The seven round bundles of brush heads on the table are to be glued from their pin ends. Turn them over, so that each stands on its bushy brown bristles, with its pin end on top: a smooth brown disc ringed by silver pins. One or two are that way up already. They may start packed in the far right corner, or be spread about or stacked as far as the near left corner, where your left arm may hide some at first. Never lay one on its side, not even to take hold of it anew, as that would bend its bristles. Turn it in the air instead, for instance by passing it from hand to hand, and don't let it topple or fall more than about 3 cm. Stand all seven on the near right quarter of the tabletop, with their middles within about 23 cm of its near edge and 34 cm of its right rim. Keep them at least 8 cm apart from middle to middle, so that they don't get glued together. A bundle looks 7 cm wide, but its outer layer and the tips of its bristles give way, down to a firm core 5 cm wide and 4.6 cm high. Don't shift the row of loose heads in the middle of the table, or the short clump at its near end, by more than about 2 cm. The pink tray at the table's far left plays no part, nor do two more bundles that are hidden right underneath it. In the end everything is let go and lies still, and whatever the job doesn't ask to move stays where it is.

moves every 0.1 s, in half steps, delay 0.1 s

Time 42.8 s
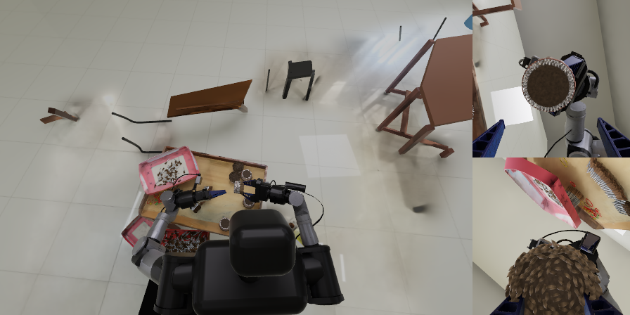C563 R506762335410530532493564423048e588750252 L490762331597493524498402479087e414738258

Re511496499
hold
hold
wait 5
L527498509
L552498515
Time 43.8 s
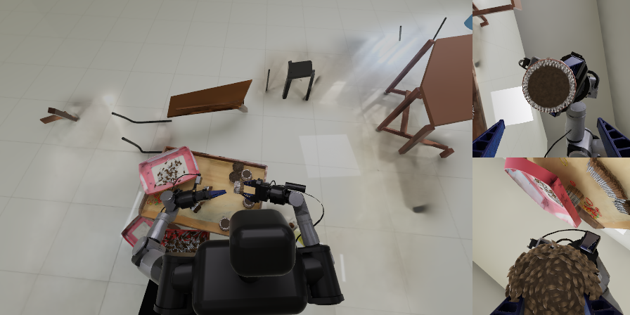C563 R506762335410529532493564423048e589749252 L491763331597494525499402480087e416739259

L568492517
L566494517
L560494515502502499486
L554494514500502498486
L531496510500500500460
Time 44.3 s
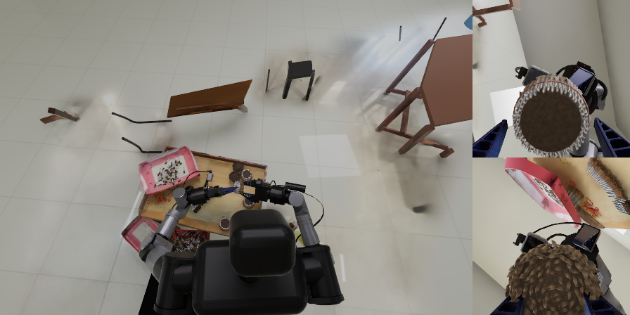C563 R506762335410529533493564423048e589749252 L507762335597493524498402479075e421741262

Re510496501 L510498502500500500463
Re510496501 L500498500500500500476
L498500500500500500489
L498500500500500500489
L498500500500500500489
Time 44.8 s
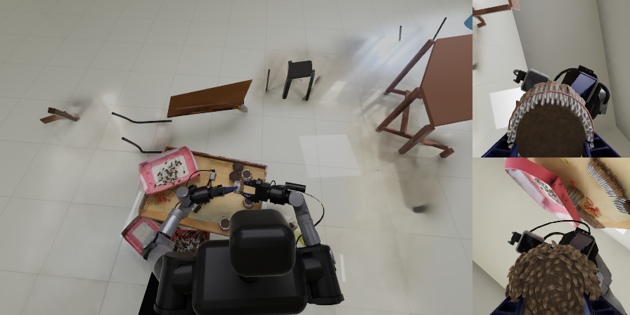C563 R506762335410529532493564423048e590749252 L508761336597493524498402479050e422741263

R500500500500500500540
R500500500500500500540
R500500500500502500530
R500500500500502500510
R527494490 L478504498499500504490
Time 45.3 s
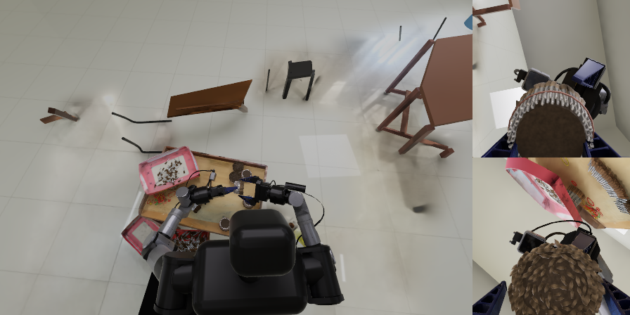C563 R506762335410529533493564423087e590749252 L508761335597493524498402479050e421741263

R552484482 L457510497498502508490
R563498495503498497500 L464522487493504519490
R559514511505494495500 L485532478490506531490e459474490
R546530530511488488500 L500532469493508537490
R529538540519480482500 L504528470493510535490
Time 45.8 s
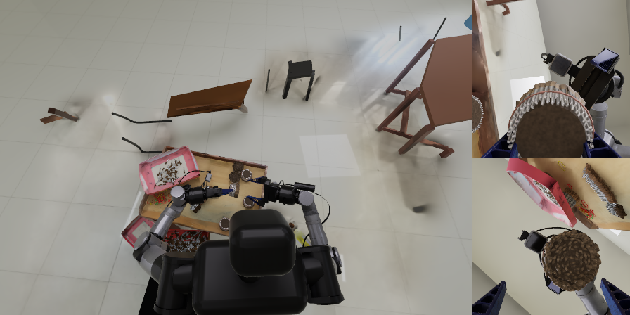C563 R518762334410531530498567426087e595746252 L502767332597511521515402484050e414736263

R514538541521478481500 L508528469495512536490
R509540539520478478500 L512528470497514536490
R505540536520476478500 L512528470499514535490
R505538538520476478500 L511528472501514535490
R503540538520478478500 L512528470503516536490
